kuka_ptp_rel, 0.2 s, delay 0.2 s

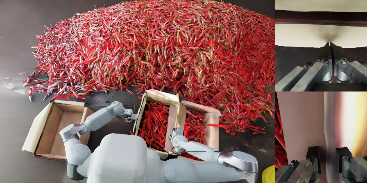R joints 7 9 -98 125 112 -2 44, 251 -322 195, 26 -3 -97, -15 -99 -1, 19. L joints 35 -58 28 -90 12 30 60, 360 -3 151, -5 -46 -89, -99 11 1, 2. Camera 33 -37 1537, 40 3 -92, 10 -99 2

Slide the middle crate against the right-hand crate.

R: PTP_REL {A1 0.10, A2 -1.70, A3 -0.06, A4 -0.81, A5 -0.93, A6 -1.40, A7 -1.98}
R: GRIP(18.0)
L: PTP_REL {A1 -0.15, A2 -1.35, A3 0.40, A4 -0.68, A5 0.78, A6 2.10, A7 0.11}
L: GRIP(3.0)
